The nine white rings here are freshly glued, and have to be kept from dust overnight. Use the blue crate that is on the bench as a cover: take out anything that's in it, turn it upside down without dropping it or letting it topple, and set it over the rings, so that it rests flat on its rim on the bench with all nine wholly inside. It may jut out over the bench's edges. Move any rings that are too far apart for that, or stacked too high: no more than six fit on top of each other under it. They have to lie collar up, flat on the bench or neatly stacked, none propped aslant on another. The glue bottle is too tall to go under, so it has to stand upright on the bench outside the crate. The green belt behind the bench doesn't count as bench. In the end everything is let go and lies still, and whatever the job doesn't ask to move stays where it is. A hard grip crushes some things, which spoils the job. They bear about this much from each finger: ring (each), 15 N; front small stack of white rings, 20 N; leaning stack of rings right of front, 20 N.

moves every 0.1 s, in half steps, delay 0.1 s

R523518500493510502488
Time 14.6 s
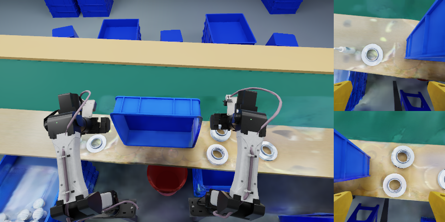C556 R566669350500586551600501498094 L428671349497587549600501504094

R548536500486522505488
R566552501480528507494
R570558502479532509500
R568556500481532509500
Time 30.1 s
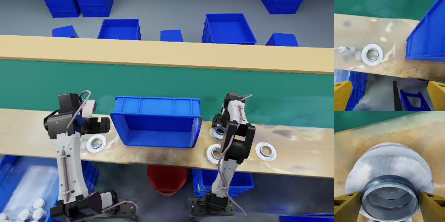C556 R581732377499600499596500471068 L428671349497587549600501504094

R501500502500500500515
R501500502500500500515
R501500502500500500508
hold
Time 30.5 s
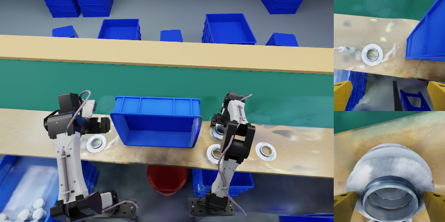C556 R581732377499600499596500471082 L428671349497587549600501504094

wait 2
R500470500
R500442500
R513420499504502499500
R527414501507506498500
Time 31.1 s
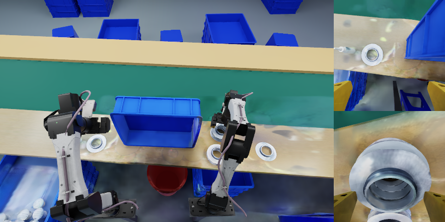C556 R580728376499600496596500471082 L428671349497587549600501504094

R550434484504514499500
R573450476504522499500
R586474465502526499500
R586484463502526499500
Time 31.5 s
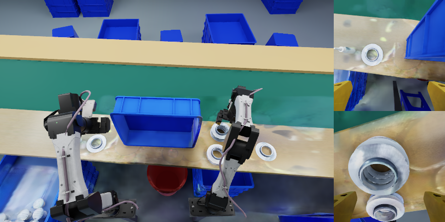C556 R585720375498600496594500467082 L428671349497587549600501504094

R583492462502526499500
R581498460502526499500
R581504460502526501500
R580510457500526500500
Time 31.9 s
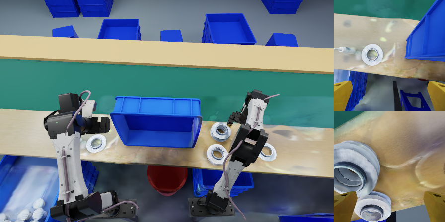C556 R599720370498600496588500453082 L428671349497587549600501504094

R579518459500524500500
R579522461500524500500
R579522459500524500500
R581520460502524499500
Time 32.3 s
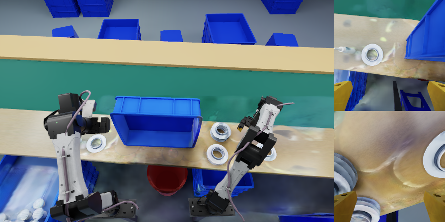C556 R612722363497600496581500441082 L428671349497587549600501504094

R583516462505524497500
R584512465505522495500
R558504478505514495500
R553504481505514495500
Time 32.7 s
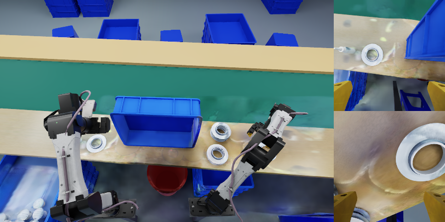C556 R626727356496600496571500429082 L428671349497587549600501504094

R551502480505512495500
R553504481505512495500
R544502483505510495500
R539500486505508495500
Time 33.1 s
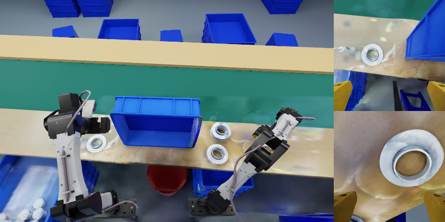C556 R632729353496600496567500426082 L428671349497587549600501504094

R534498488505508495500
R534498488503508495500
R532498488503508495500
R530498489503506495500
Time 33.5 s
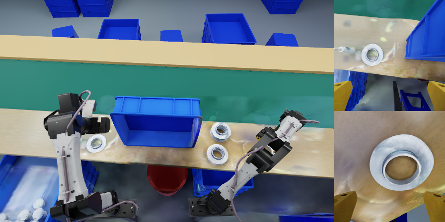C556 R636730351497600497564500423082 L428671349497587549600501504094

R529496491505506495500
R530496489505506495500
R530496489503506495500
R525494492503506497500
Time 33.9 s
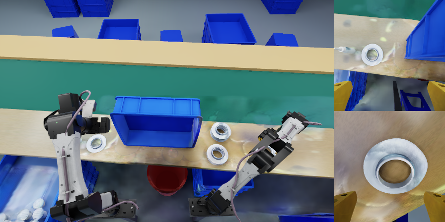C556 R639731350497600498562500421082 L428671349497587549600501504094

R518494496503504497500
R514492495
R512492495
R512492495
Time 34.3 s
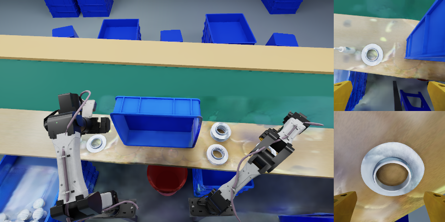C556 R640732350498600498561500421082 L428671349497587549600501504094

R510492494
R508494494
R505494497
R502494501
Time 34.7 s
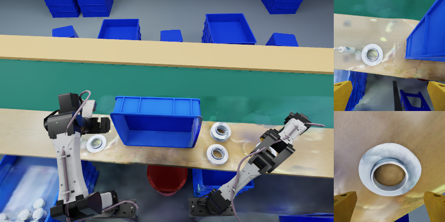C556 R641731349498600498560500420082 L428671349497587549600501504094

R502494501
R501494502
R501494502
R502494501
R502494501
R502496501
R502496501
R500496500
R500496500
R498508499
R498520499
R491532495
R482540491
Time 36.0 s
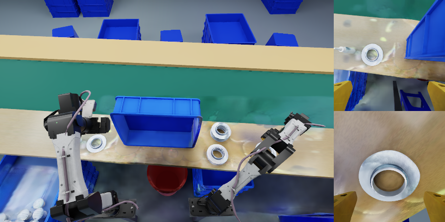C556 R643733350501600501560500420082 L428671349497587549600501504094

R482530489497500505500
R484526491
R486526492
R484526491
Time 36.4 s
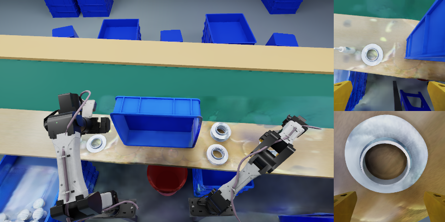C556 R643737350501600500560500420082 L428671349497587549600501504094

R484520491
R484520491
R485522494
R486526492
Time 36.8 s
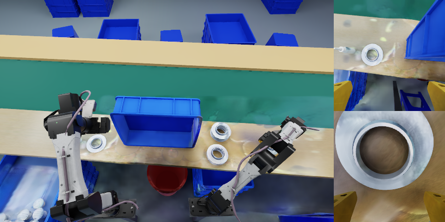C556 R643739350501600501560500420082 L428671349497587549600501504094

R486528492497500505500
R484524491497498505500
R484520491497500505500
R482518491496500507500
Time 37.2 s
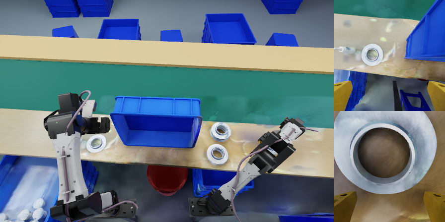C556 R643741350502600501560500420082 L428671349497587549600501504094

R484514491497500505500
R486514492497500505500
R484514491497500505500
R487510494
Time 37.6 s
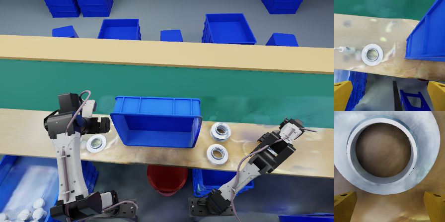C556 R642742349500600500560500420082 L428671349497587549600501504094

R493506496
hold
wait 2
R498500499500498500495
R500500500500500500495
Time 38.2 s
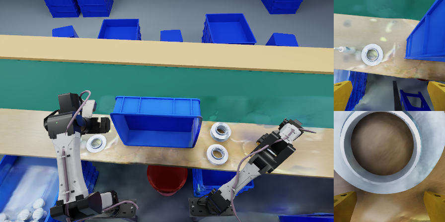C556 R641743349499600499560500420081 L428671349497587549600501504094

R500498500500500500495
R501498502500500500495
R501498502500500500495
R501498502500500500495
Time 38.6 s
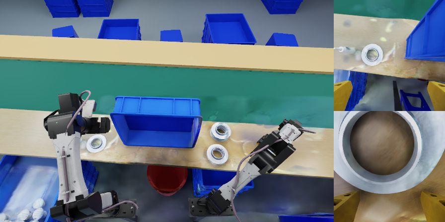C556 R641743348499600499560500420073 L428671349497587549600501504094

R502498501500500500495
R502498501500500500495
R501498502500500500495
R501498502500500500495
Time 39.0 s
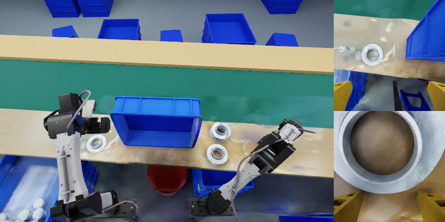C556 R641743348499600499560500420066 L428671349497587549600501504094

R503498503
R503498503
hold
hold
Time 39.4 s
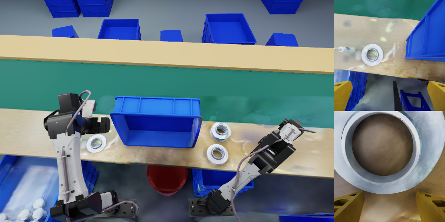C556 R641743349499600499560500420062 L428671349497587549600501504094

hold
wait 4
R503488503500500500520
R509474506500500500520
R523472521501500498510
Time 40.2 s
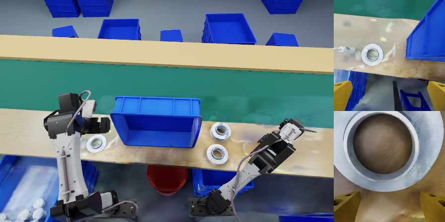C556 R641742349499600499560500420072 L428671349497587549600501504094

R533482532
R534506536
R527524532
R521530528
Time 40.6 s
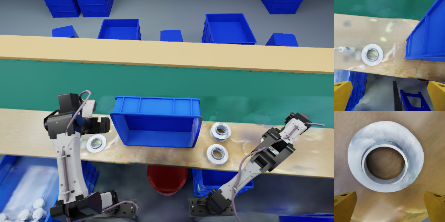C556 R647735354501600501560500420082 L428671349497587549600501504094

R509524519
R504526516
R500526515
R502530515
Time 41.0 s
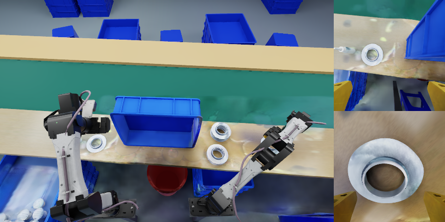C556 R650737356501600501560500420082 L428671349497587549600501504094

R500534515
R497530512
R494530509
R490530508
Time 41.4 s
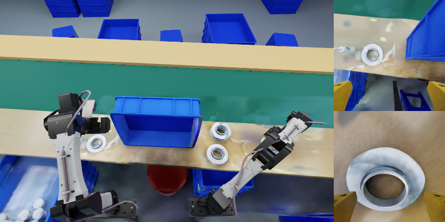C556 R652739357501600501560500420082 L428671349497587549600501504094

R490530506
R488530505497500505500
R488530505497500505500
R488530505497500505500
R488528505
R488528505
R491524504
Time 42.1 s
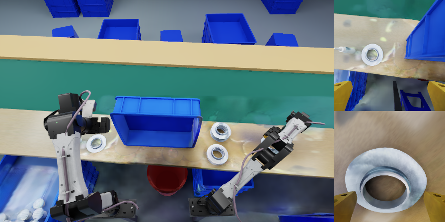C556 R652740358500600500560500420082 L428671349497587549600501504094

R493518502
R494512498
R497506497
R499502498
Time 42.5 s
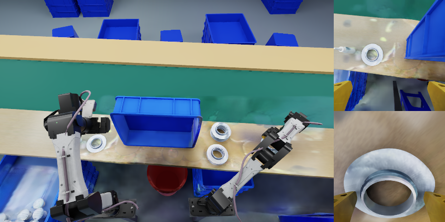C556 R651743358499600499560500420082 L428671349497587549600501504094

hold
hold
R500498500500500500495
R500500500500500500495
R500500500500500500495
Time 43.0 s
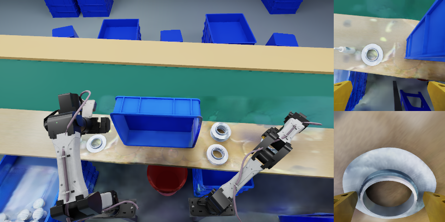C556 R651743358499600499560500420079 L428671349497587549600501504094

R500500500500500500495
R500498500500500500495
R500500500500500500495
R500498500500500500495
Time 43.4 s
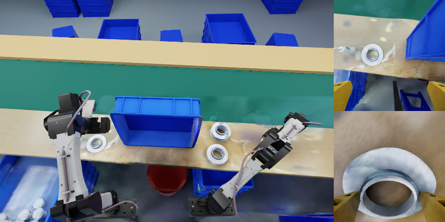C556 R651743358499600499560500420072 L428671349497587549600501504094

R500498500500500500495
R500498500500500500495
R500498500500500500495
R500500500500500500495
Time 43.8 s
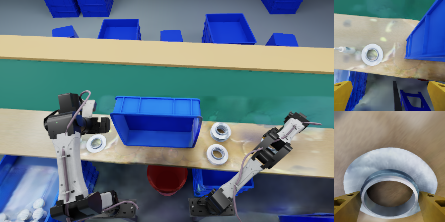C556 R651743358499600499560500420067 L428671349497587549600501504094

R500500500500500500495
R500498500500500500509
hold
hold
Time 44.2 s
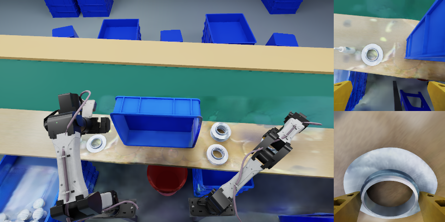C556 R651743358499600499560500420067 L428671349497587549600501504094

hold
R495470497
R489442493
R473424499501496498500
R464410511503492495500
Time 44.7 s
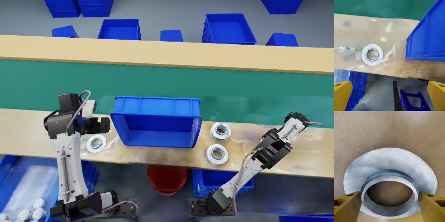C556 R648742356495600496560500420068 L428671349497587549600501504094

R445408520504486493500
R432408521506484493500
R423422519505482495500
R422436514503482497500
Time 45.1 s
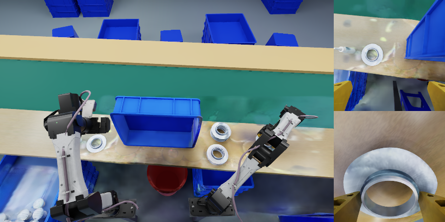C556 R640735359494600495565500424068 L428671349497587549600501504094

R420446512502482499500
R420450514503480497500
R419450516505480495500
R421450518508478494500
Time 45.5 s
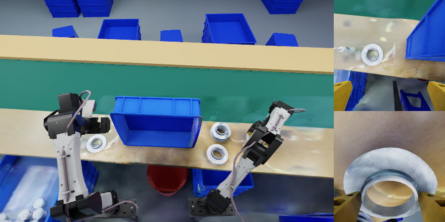C556 R625730360492599491573499431068 L428671349497587549600501504094

R421452518510478494500
R421454516510478494500
R422458514510476494500
R421458516510476494500
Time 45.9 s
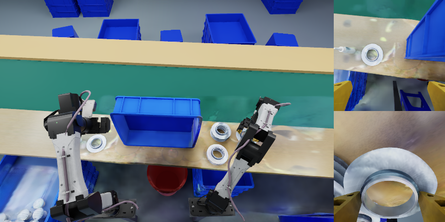C556 R609727364494599490582499442068 L428671349497587549600501504094

R419460516512474493500
R419460516512474493500
R424460513514476493500
R435462512514478495500
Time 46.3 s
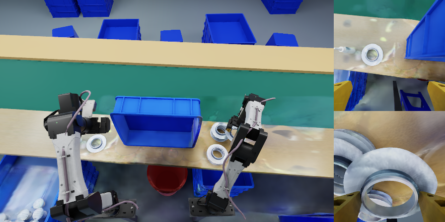C556 R595725366496600491589500455068 L428671349497587549600501504094

R448466507512482495500
R457470505511484497500
R465472505511486497500
R472472503511488497500
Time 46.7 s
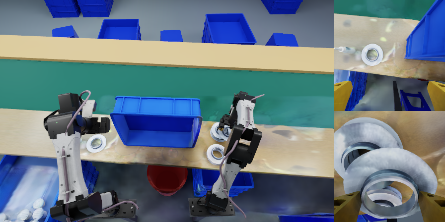C556 R586723368498600493593500463068 L428671349497587549600501504094

R476472504511490497500
R479472503511490497500
R481472503511490497500
R483472502511492497500
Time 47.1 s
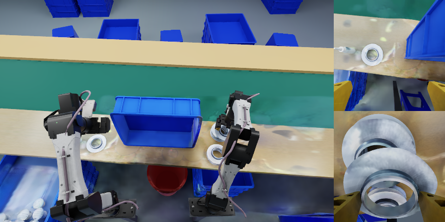C556 R582723369498600494594500467068 L428671349497587549600501504094

R487472501511492497500
R489472501511494497500
R489474501509494496500
R494474500509494496500
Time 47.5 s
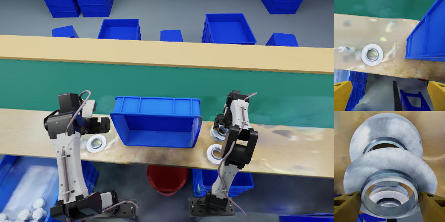C556 R579722369499600494595500470068 L428671349497587549600501504094

R496474499509496496500
R498476499509496498500
R498476499509496498500
R500474500509496498500
R500474500509496498500
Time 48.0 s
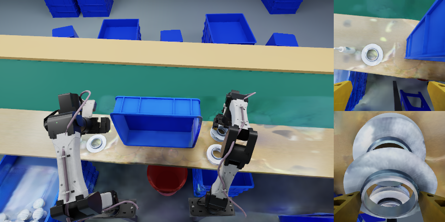C556 R579722369499600495596500471068 L428671349497587549600501504094

R500478500509498498500
R500488500506498500500
hold
hold
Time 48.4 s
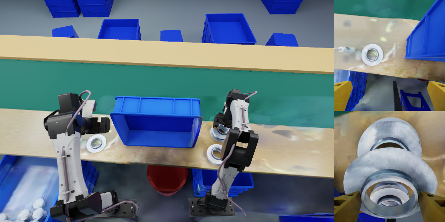C556 R579719369500600499596500471068 L428671349497587549600501504094

hold
hold
hold
R502512507
R506520516
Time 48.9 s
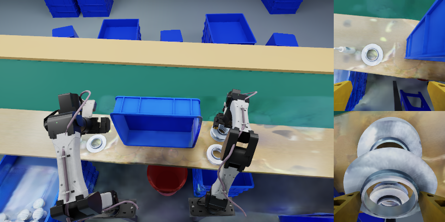C556 R579719369500600499596500472068 L428671349497587549600501504094

R508526525
R509534529
R507530527
R508524531
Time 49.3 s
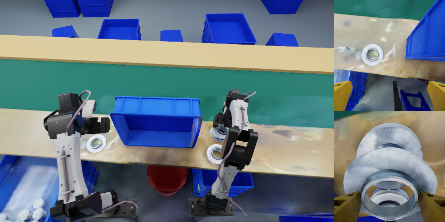C556 R579722371500600499596500472068 L428671349497587549600501504094

R510518532
R510520534
R508520525
R507520520
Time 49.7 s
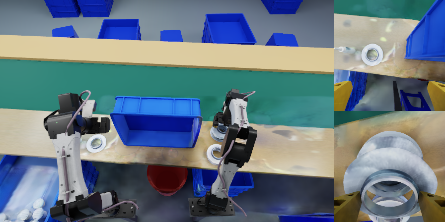C556 R580724374500600499596500472068 L428671349497587549600501504094

R506522518
R506524516
R503530511
R503532505
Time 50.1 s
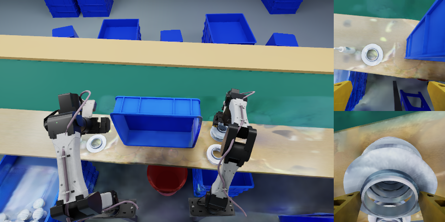C556 R580725376500600501596500472068 L428671349497587549600501504094

R502532501493500502500
R501530496491500502500
R501528498491500502500
R501528498491502502500
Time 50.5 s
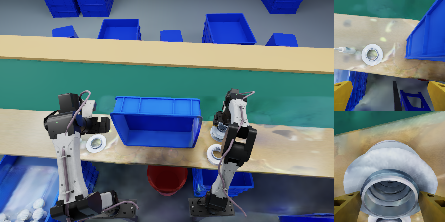C556 R581725377501600502596500472068 L428671349497587549600501504094

R501528498491502502500
R501520498494502500500
R502508501
hold
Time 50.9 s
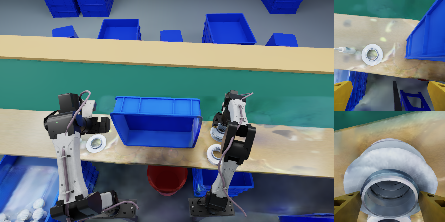C556 R580729376500600499596500472068 L428671349497587549600501504094

hold
R500500500500500500515 L487526503500494500488
R500500500500500500515 L474552505502488501488
R500500500500500500508 L464574503500482500494
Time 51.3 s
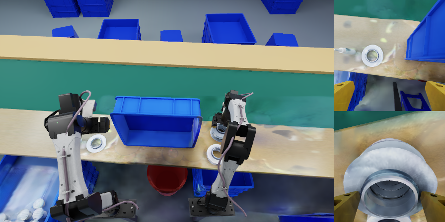C556 R580729376500600499596500472078 L427673350496587550600502505086

L463576500499480498500
R499470502 L462574502500480500500
R499440502 L463574507500480500500
R506416500506502502500 L463574507498480499500
